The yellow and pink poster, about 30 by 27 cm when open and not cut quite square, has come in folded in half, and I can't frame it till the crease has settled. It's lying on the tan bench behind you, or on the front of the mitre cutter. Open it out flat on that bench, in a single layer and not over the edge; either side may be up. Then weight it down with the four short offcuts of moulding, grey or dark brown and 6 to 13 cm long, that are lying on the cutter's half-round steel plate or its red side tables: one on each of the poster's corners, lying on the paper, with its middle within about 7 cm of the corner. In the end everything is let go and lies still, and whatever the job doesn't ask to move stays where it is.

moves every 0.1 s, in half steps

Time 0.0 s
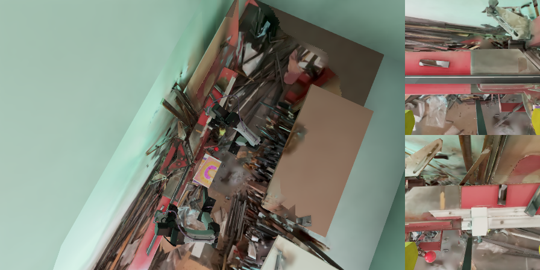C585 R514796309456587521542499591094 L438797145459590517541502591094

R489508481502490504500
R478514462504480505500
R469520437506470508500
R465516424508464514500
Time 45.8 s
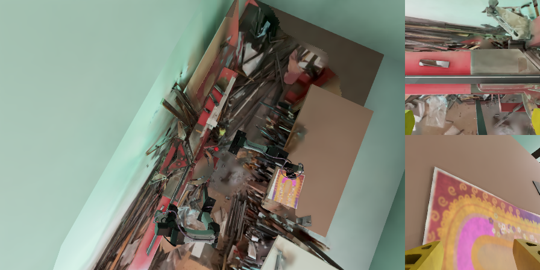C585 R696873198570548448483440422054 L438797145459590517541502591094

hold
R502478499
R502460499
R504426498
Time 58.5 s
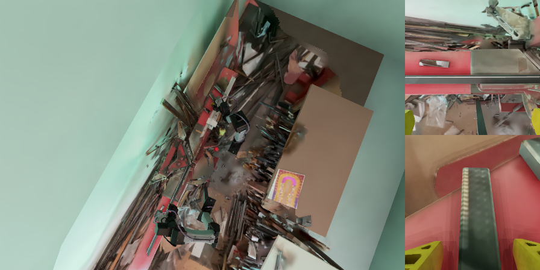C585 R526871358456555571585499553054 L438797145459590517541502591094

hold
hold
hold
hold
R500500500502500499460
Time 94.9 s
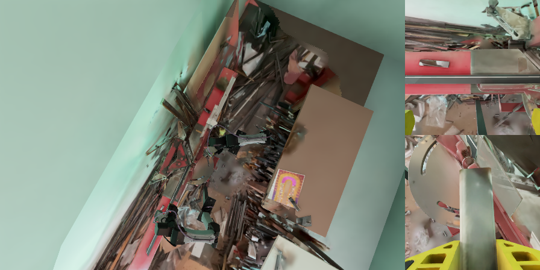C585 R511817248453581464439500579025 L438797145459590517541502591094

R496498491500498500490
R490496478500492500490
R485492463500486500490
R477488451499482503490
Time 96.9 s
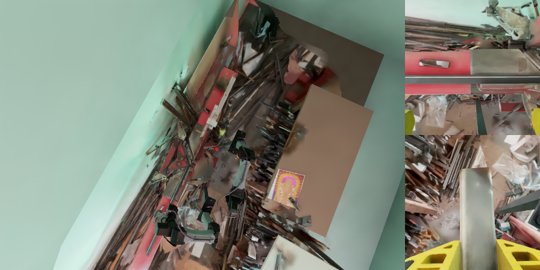C585 R559828148512583446402501480025 L438797145459590517541502591094

R750546370489450501490
R768554399489450501490
R782560430488450499490
R789564458488452499490
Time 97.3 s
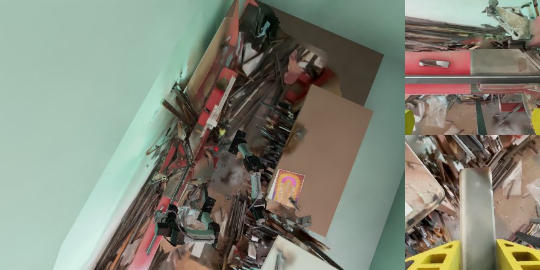C585 R607840136529583453414501450025 L438797145459590517541502591094

R789568488488452499490
R785568517489454496490
R776570545489456496490
R761570570491460495490
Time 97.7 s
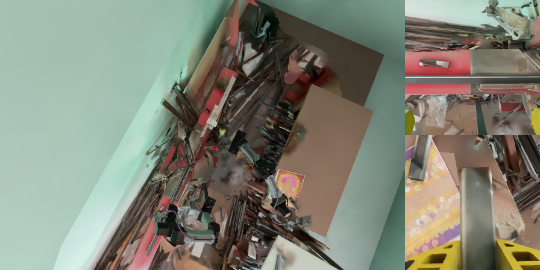C585 R655854144541583463432501426025 L438797145459590517541502591094

R743570589490462493490
R721570603490464493490
R699568611492466493490
R676562611492470493490
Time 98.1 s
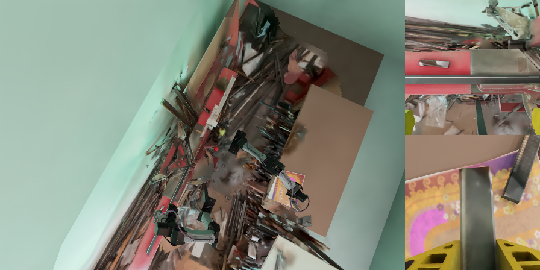C585 R692867167549583474452501412025 L438797145459590517541502591094

R653556608492474493490
R629548599492478493490
R605542586494482492490
R584534567494486492490
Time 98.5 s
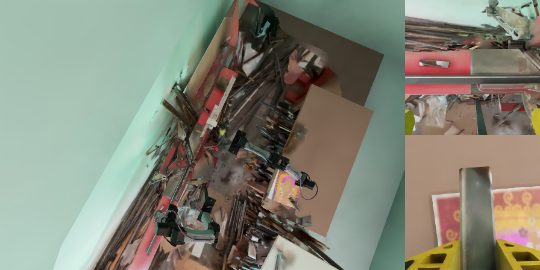C585 R712876188554582482466501406025 L438797145459590517541502591094

R563526546494490492490
R543516522495496494490
R529506500495500494490
R518500487495502494490
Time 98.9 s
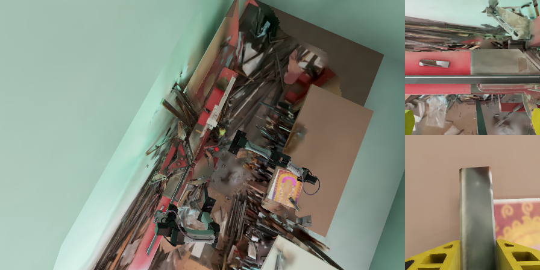C585 R717878194555582484470501405025 L438797145459590517541502591094

R512500483495502494490
R510502482496502495490
R510502484496502495490
R510504484496502495490
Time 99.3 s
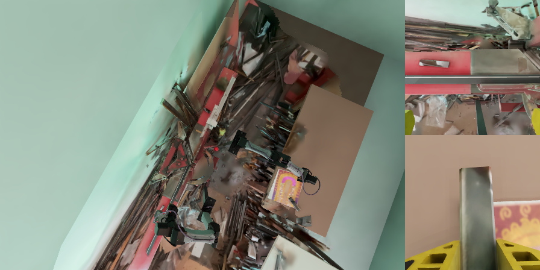C585 R718878194555582483470501405025 L438797145459590517541502591094

R509504487496502495490
R507504490
R505502496
hold
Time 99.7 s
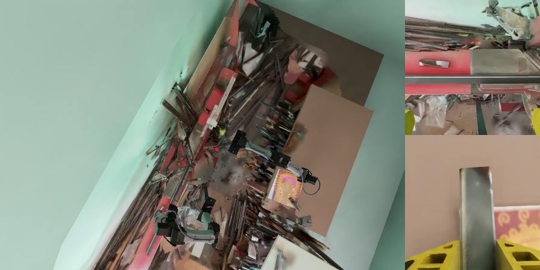C585 R719879193556580481469500405025 L438797145459590517541502591094

hold
hold
hold
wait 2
R497516495500508500490
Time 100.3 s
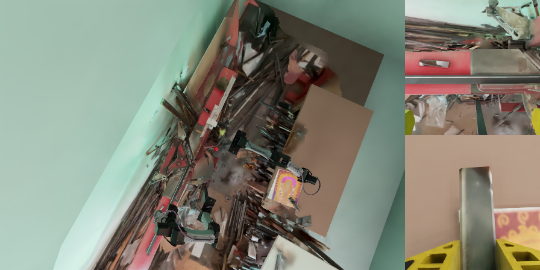C585 R719878193557580481469499405025 L438797145459590517541502591094

R496528491500516500490
R494530492501516502490
R490538493502518504490
R489540496502516504490
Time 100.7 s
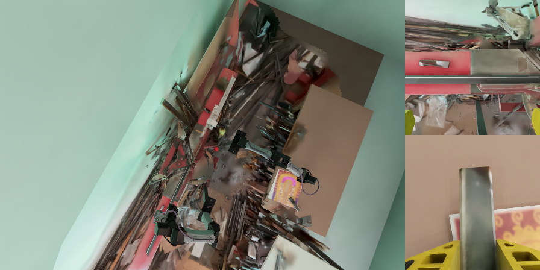C585 R719881190556579476462499408025 L438797145459590517541502591094

R490540498502516504490
R492538502502514504490
R492534506502512504490
R492534510502506504490
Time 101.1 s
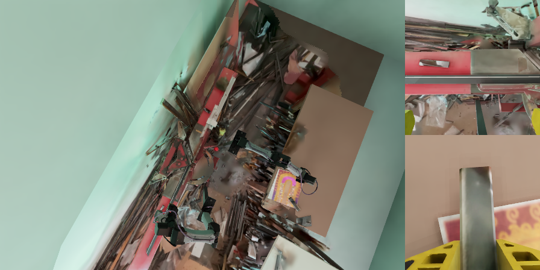C585 R719884189554579472455499411025 L438797145459590517541502591094

R492534512
R492534512
R492530510
R492526510
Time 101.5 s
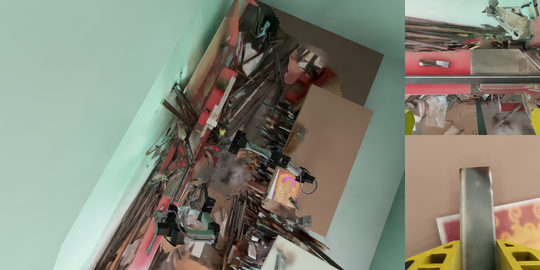C585 R719885189555579472454500411025 L438797145459590517541502591094

R492524510
R492522510
R492520510
R492520510
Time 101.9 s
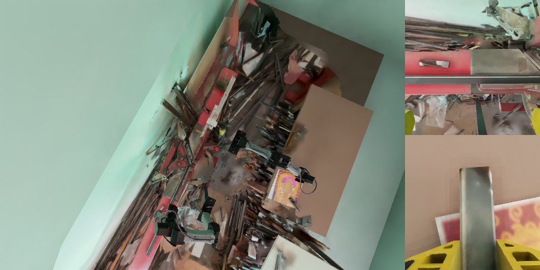C585 R719886189554579472454499411025 L438797145459590517541502591094

R492518510
R493514510
R498506505
hold
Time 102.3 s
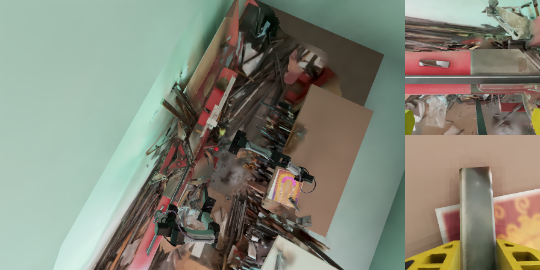C585 R718889190553580473455499411025 L438797145459590517541502591094

hold
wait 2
R501498497500502500522
R500498500500502500522
R500498500500500500519
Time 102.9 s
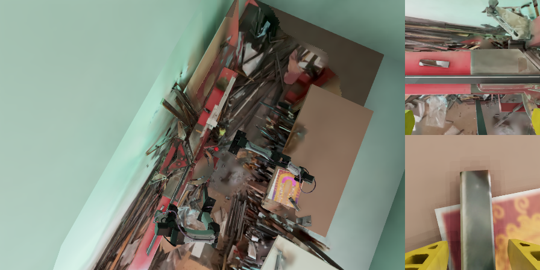C585 R718889190553580472454499411046 L438797145459590517541502591094

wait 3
R498480501
R496462502
R487422501500502500500
R483382501
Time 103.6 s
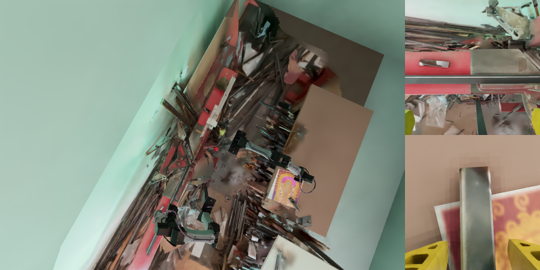C585 R716888191551581473454499411046 L438797145459590517541502591094

R474346488499504498500
R484360483497504495500
R478364475498506496500
R477410478
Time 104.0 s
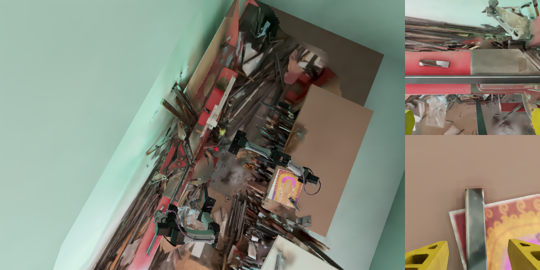C585 R716871190553580472454499411046 L438797145459590517541502591094

R476440480
R481452487
R487452491
R494448492
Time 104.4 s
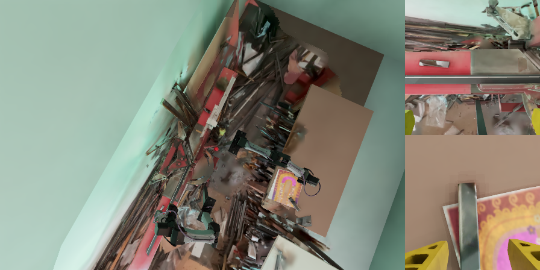C585 R714871189550582473453499412046 L438797145459590517541502591094

R496448491497502495500
R498450490497502493500
R499460489497502495500
R499482494
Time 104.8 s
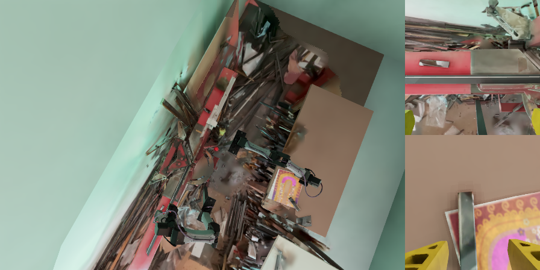C585 R714863188553580471452499412046 L438797145459590517541502591094

R497506499
R497516503
R499516503
R499516503
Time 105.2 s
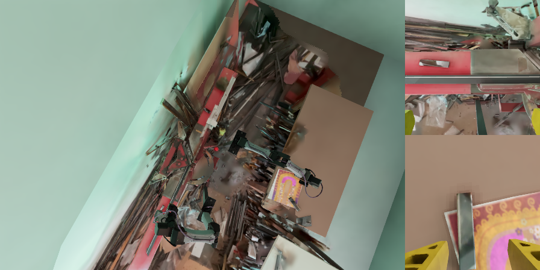C585 R713863188552580471452499412046 L438797145459590517541502591094

R501514502
R501514502
R501512502
R501512502
R501512502
R501512502
R501512502
R501510502
R501508502
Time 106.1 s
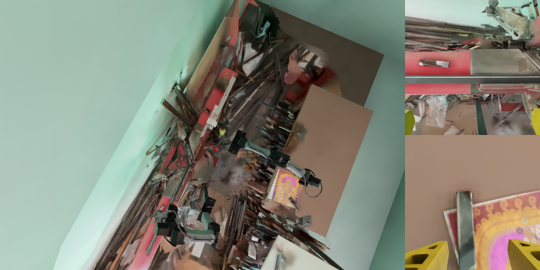C585 R713864188552581471452499412046 L438797145459590517541502591094

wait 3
R497498495
R485494481500504500500
R469490461500508500500
R445482433501514502500
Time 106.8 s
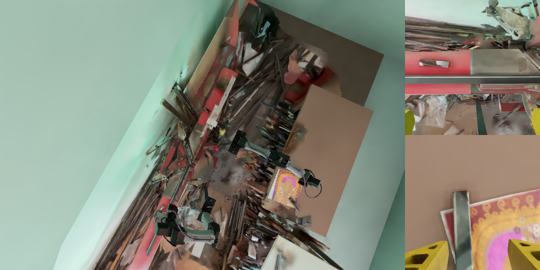C585 R712864185551581470450499413046 L438797145459590517541502591094

R415474407501520502500
R389464388502526504500
R364450380500530504500
R346428375499532503500
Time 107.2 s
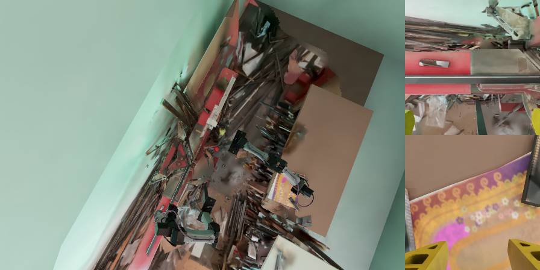C585 R694866167543583465437499422046 L438797145459590517541502591094

R325412373499534503500
R302406375499538503500
R275412383500540504500
R250422401503544507500
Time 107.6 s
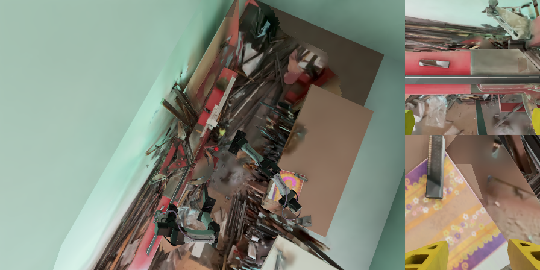C585 R661856143532584456420499440046 L438797145459590517541502591094

R232424420506546508500
R218424442506548508500
R309440477505530506500
R301440499505530506500
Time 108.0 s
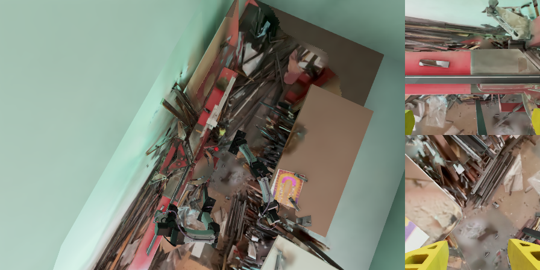C585 R618847130516586451406498466046 L438797145459590517541502591094

R281438517507534506500
R230434540510544507500
R287440534506536504500
R281436554506540504500
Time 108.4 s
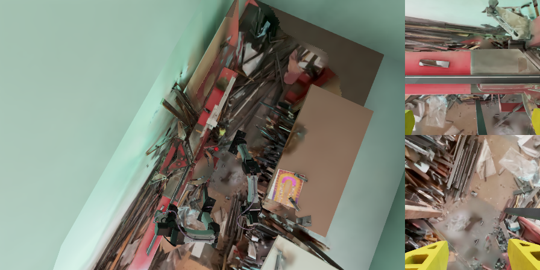C585 R579840131502588452400497490046 L438797145459590517541502591094

R288442584508540503500
R262446624512546503500
R318452603510536502500
R322448621508540503500
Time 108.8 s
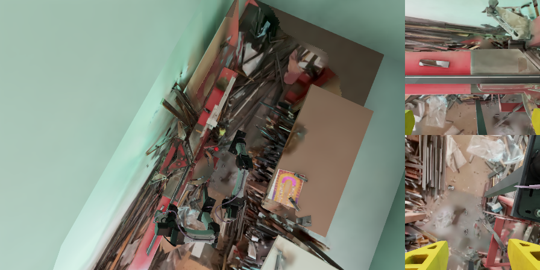C585 R542834145489590457402497518046 L438797145459590517541502591094

R337452643510540502500
R323454689514548498500
R367458651511538499500
R385458663508538498500
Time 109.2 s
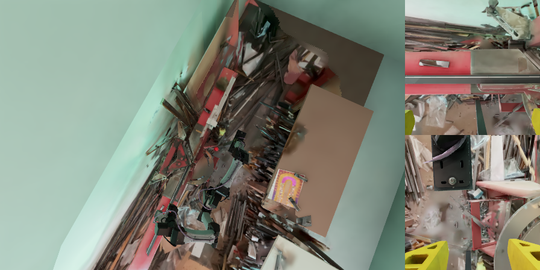C585 R513828168479591465410496544046 L438797145459590517541502591094

R411466675509538496500
R409470718512546492500
R408464745513556494500
R443464740512554492500
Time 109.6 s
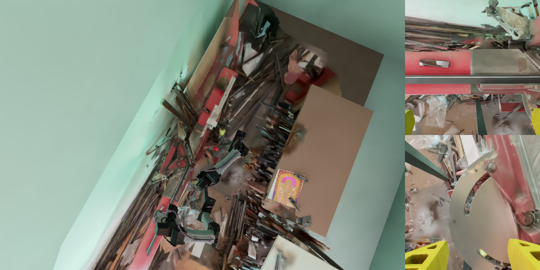C585 R495823201473593475427496568046 L438797145459590517541502591094

R478470726511548491500
R505480711510546489500
R527486697509544487500
R542488683509544487500
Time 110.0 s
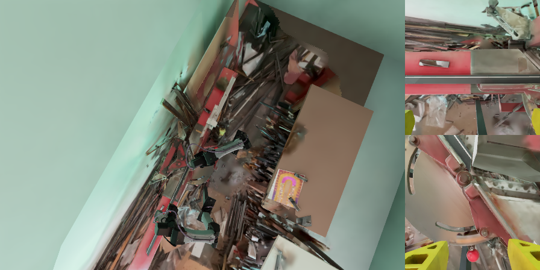C585 R490819235470595487451496587046 L438797145459590517541502591094

R557490663508540488500
R567494645506536489500
R574496629505534487500
R575498611503530488500
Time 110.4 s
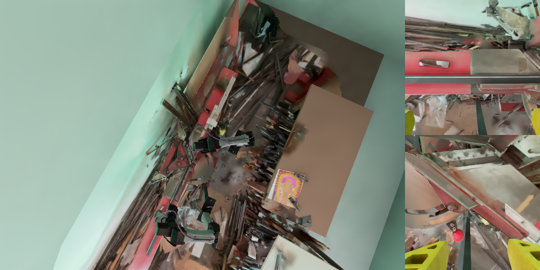C585 R496818259472596496474496597046 L438797145459590517541502591094

R575500591503526488500
R574502574503522488500
R570502556502518490500
R562504544502514490500
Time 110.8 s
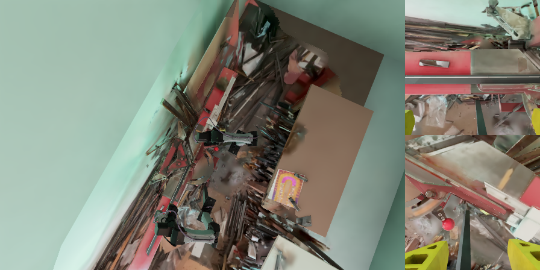C585 R503817272474597501490496599046 L438797145459590517541502591094

R554504532500510491500
R544504519501504493500
R536504507501500493500
R531504501502498495500
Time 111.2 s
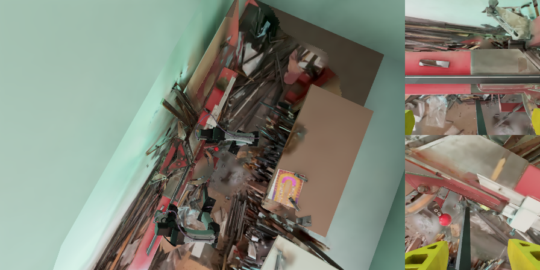C585 R506817275476597502494497600046 L438797145459590517541502591094

R527504501
R527504501
R527504501
R522502501
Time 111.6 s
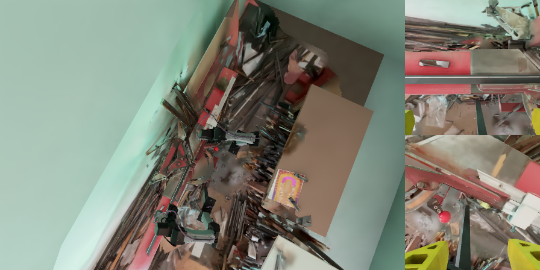C585 R508817275477597502494496600046 L438797145459590517541502591094

R513500500
R505502502
hold
hold
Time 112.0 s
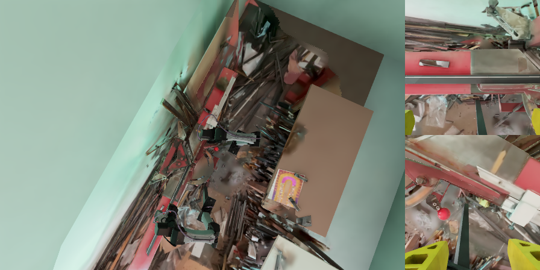C585 R509817275477597503493496600046 L438797145459590517541502591094

R492508512499504498500
R471524542497516495500
R449550590497530488500
R427584639495546485500
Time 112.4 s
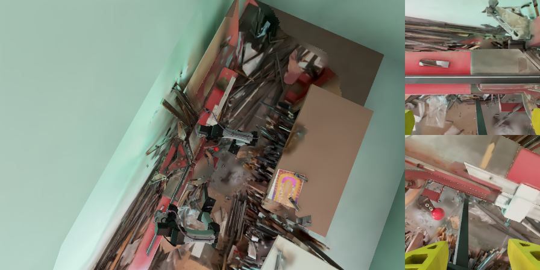C585 R508823284485599504505497600046 L438797145459590517541502591094

R426606684494556487500
R443620711494560492500
R472628722495560494500
R500628707496554495500
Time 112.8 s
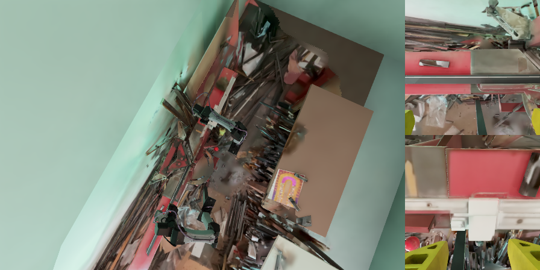C585 R505845318499600501540500592046 L438797145459590517541502591094

R516612669497542499500
R513576615501526502500
R493534562503512505500
R478506530506502508500
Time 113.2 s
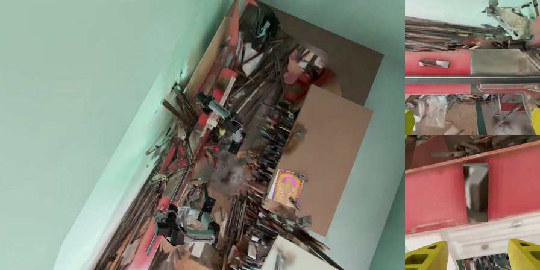C585 R510858336503600499556500583046 L438797145459590517541502591094

R474496514505498506500
R479500507503498505500
R483500506
R482500504
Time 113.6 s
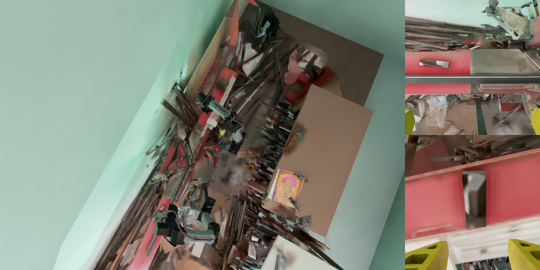C585 R509858337501600500556499583046 L438797145459590517541502591094

R484500503
R487502501
R492504497
R498504496
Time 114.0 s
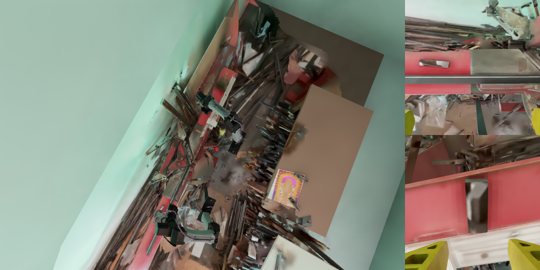C585 R508858337500600501555500584046 L438797145459590517541502591094

hold
hold
hold
R499524503
R498544505
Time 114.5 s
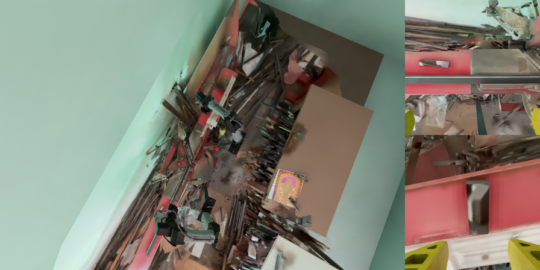C585 R507859338499600501555500584046 L438797145459590517541502591094

R500550504
R504554498
R504546500
R503540501
